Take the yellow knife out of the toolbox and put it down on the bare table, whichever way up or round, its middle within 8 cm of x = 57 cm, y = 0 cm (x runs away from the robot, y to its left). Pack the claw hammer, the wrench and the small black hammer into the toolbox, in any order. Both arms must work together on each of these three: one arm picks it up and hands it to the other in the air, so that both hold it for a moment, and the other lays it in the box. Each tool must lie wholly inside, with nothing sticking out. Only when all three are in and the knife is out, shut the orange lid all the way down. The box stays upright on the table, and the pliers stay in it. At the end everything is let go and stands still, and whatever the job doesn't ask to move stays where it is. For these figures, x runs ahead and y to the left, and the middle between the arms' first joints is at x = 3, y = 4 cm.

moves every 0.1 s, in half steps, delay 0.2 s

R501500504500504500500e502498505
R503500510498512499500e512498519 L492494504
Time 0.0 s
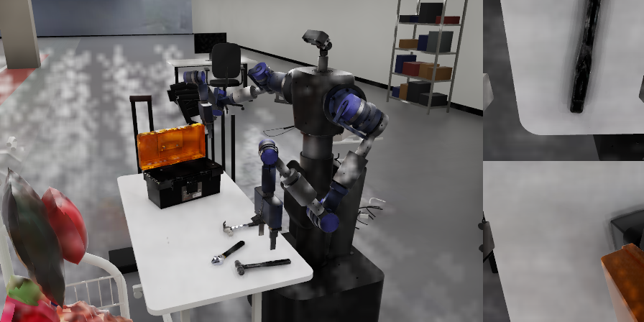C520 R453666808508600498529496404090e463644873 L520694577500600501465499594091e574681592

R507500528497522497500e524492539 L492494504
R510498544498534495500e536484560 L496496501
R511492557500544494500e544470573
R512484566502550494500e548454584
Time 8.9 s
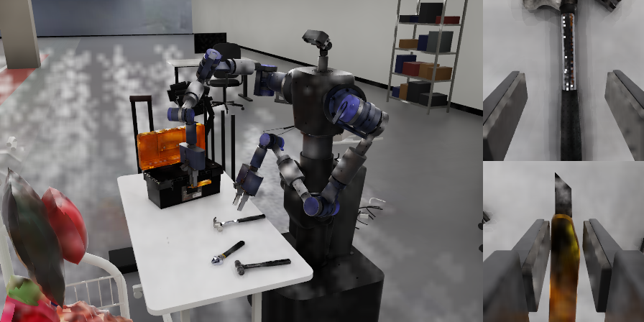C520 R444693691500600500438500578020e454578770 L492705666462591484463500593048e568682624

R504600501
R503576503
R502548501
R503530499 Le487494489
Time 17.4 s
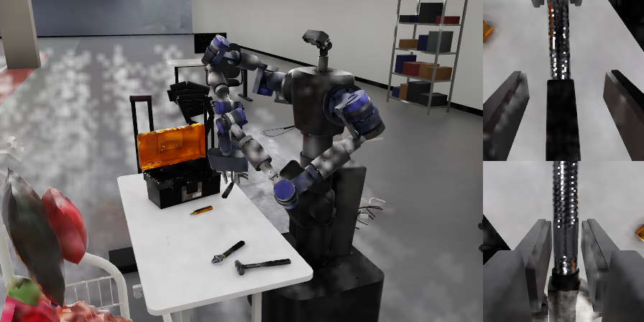C520 R491682686497599484403501522018e461560768 L488678671512591540597499475046e535652592

R473496533504514501490 L495446468498492499500
R456494556506522502490 L495472466492476497500
R440490578508530503490 L499502468487460495500
R429488589509534503490 L504522461484448492500
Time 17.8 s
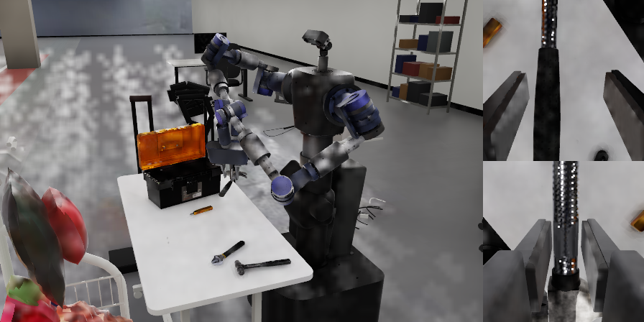C520 R486681692495599486405499531018e460557772 L486668665508592539599498484046e533649590

R423488595509538503490 L503532456482440491500
R424488598509538503490 L504534455480438491500
R424488598509538503490 L506534455480438491500e517526511
R428494599509536503490 L506532455480438491500e515528518
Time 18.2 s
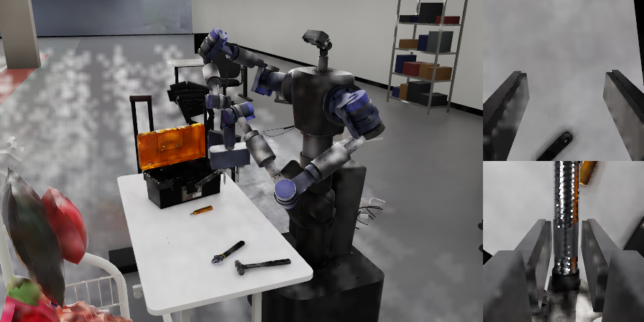C520 R470679713489599496418494556018e455550784 L487674656500596527595491530046e536651588

R429498602509534503490 L507532458480438491500
R433504603509532503490 L507534458479438492500
R436508606509532503490 L507534456479438492500
R445508593508528503490 L506532455484436496500
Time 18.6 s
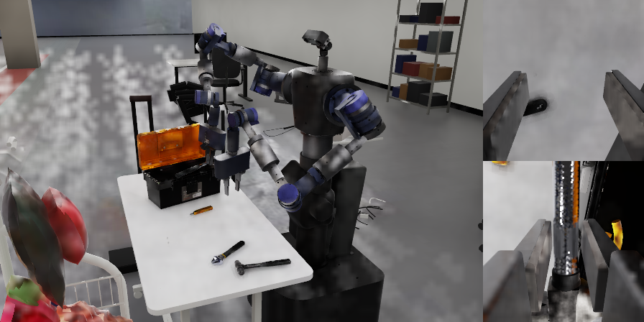C520 R455678735487599506435487575018e452546797 L488681646497599511569494573046e539656590

R455508577506524502490e484504556 L505534457487434502500
R470506553504516501490e488506540 L506534455490436509500
R482504532502508501490 L506532455492436516500e551548506
R491502514 L506534455493436519500e558552510
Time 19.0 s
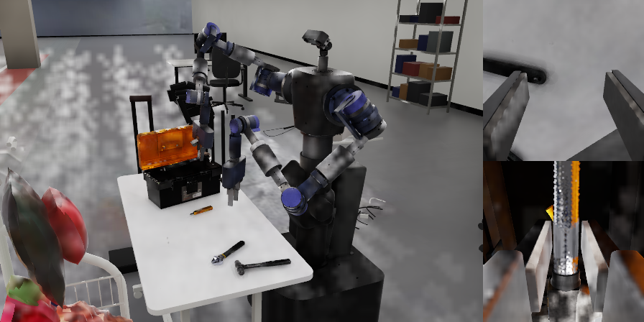C520 R445680751487598512449483584018e449546806 L489687638495600499531502595046e543661591

R499500504 L507536458494438521500
L509536457494438521500
L507534456494438521500
L506534455495438519500
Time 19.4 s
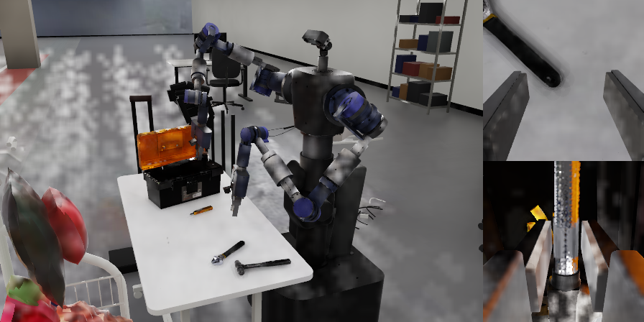C520 R444680754487598513451482585018e448546809 L490694628482598488480508598046e555670593

L507534456495436519500e552538527
L509532458495442519500e548534532
L509530465496448518500
L504520476496466511500
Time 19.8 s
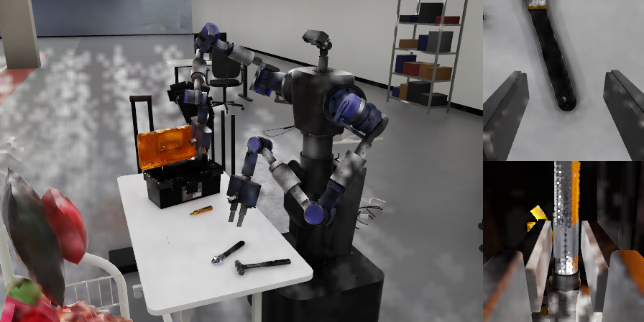C520 R444680754487598513451482585018e448546809 L491700618476593474436505577046e565677595

L503512486498482506500
L502506494499490502500
hold
hold
